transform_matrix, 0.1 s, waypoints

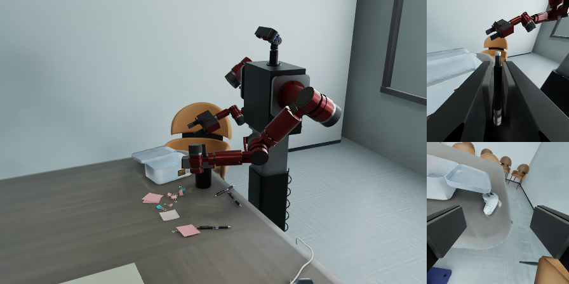R 284 -429 139, 92 0 -38, 11 -96 27, 78. L 387 11 144, -34 -92 -21, -94 34 0, 8. Camera 939 1740 890, -32 -88 -34, -94 34 0
right matrix: 0.365 0.111 0.924 0.284 0.295 -0.955 -0.002 -0.429 0.883 0.274 -0.382 0.139; gripper: 0.078
left matrix: -0.068 -0.939 -0.338 0.387 -0.194 0.345 -0.919 0.011 0.979 0.003 -0.205 0.144; gripper: 0.008

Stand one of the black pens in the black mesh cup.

left matrix: -0.063 -0.940 -0.336 0.388 -0.210 0.342 -0.916 0.011 0.976 0.013 -0.219 0.136; gripper: 0.034
